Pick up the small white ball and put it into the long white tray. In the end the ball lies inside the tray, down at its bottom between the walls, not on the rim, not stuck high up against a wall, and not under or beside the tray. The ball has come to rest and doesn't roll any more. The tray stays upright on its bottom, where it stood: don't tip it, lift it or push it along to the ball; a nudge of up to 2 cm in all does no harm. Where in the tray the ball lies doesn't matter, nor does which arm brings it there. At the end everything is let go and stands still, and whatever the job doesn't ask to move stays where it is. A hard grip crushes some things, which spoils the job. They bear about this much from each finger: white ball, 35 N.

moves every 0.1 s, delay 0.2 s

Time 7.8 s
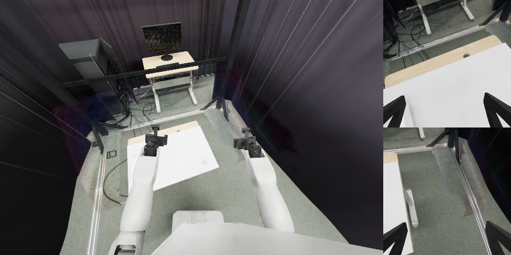C554 R585687359507565576599487502090e577651209 L442680361493560580599514499089e449651209 E500555

B520496491
B520496490
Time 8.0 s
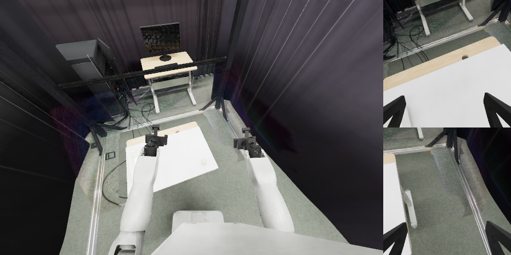C554 R585687359507565576599487502090e577651209 L442680361493560580599514499089e449651209 E500555

B520496490
B520496491
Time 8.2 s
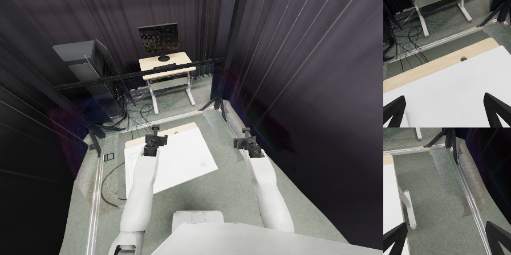C554 R585687359507565576599487502090e577651209 L442680361493560580599514499089e449651209 E500555

B520496491
B520496491
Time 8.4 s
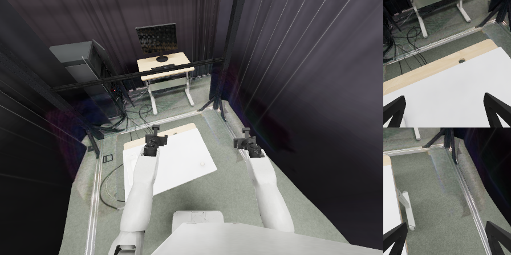C554 R585687359507565576599487502090e577651209 L442680361493560580599514499089e449651209 E500555

B520497491
B520497491
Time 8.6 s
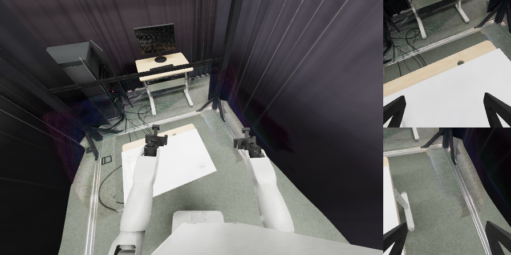C554 R585687359507565576599487502090e577651209 L442680361493560580599514499089e449651209 E500555

B520497491
B520496491
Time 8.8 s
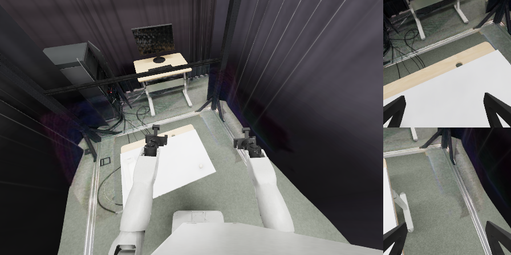C554 R585687359507565576599487502090e577651209 L442680361493560580599514499089e449651209 E500555

B520496491
B520496491
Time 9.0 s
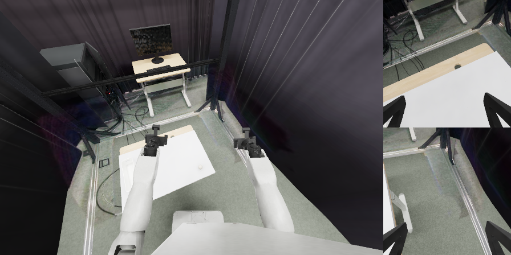C554 R585687359507565576599487502090e577651209 L442680361493560580599514499089e449651209 E500555

B520496491
B520497491
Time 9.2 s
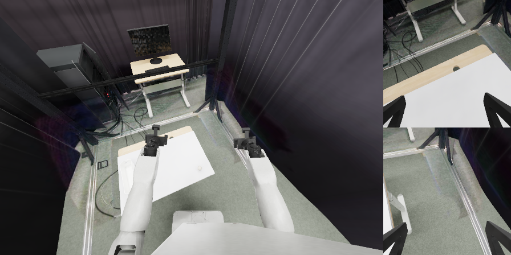C554 R585687359507565576599487502090e577651209 L442680361493560580599514499089e449651209 E500555

B520497491
B520497491
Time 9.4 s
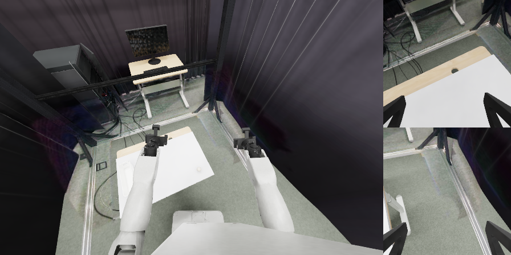C554 R585687359507565576599487502090e577651209 L442680361493560580599514499089e449651209 E500555

B520496490
B520496491
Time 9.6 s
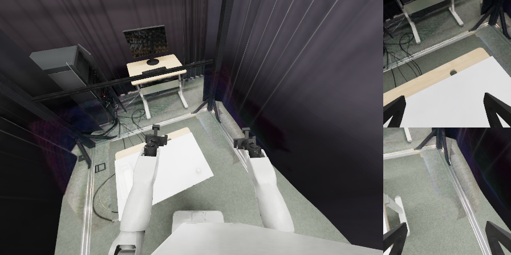C554 R585687359507565576599487502090e577651209 L442680361493560580599514499089e449651209 E500555

B520496491
B520496490
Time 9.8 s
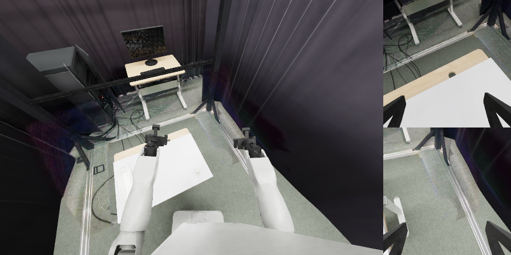C554 R585687359507565576599487502090e577651209 L442680361493560580599514499089e449651209 E500555

B520497491
B520497491
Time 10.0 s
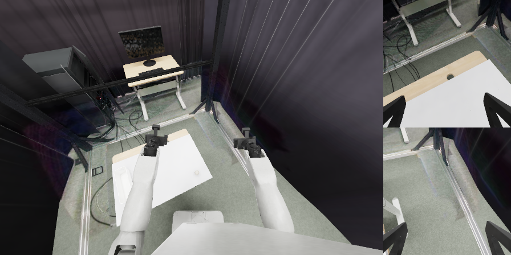C554 R585687359507565576599487502090e577651209 L442680361493560580599514499089e449651209 E500555

B520497491
B520496491
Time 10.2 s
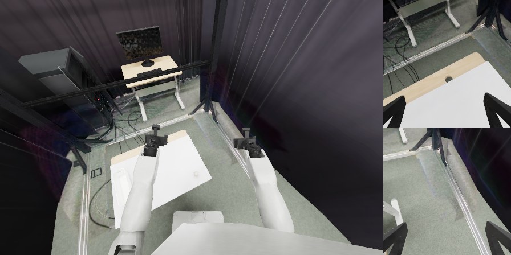C554 R585687359507565576599487502090e577651209 L442680361493560580599514499089e449651209 E500555

B520496491
B520496490
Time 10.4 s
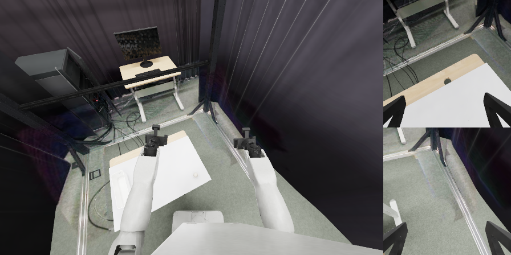C554 R585687359507565576599487502090e577651209 L442680361493560580599514499089e449651209 E500555

B515497494
B510498496
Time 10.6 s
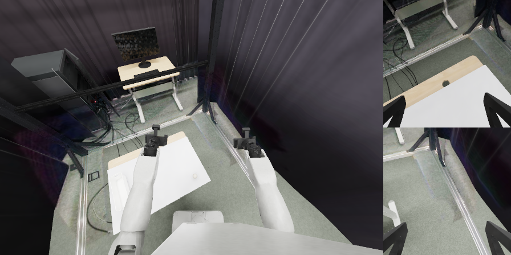C554 R585687359507565576599487502090e577651209 L442680361493560580599514499089e449651209 E500555

B506499498
hold
